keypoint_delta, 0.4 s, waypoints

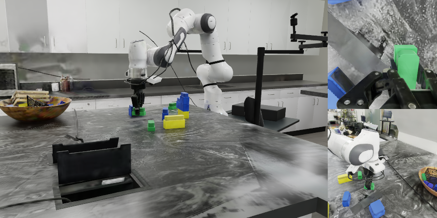R -123 275 1391, 1 100 0, -25 0 -97, 31. Camera 325, 0 18 98, 100 -1 0

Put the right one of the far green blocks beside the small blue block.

R541506523483500471510500531
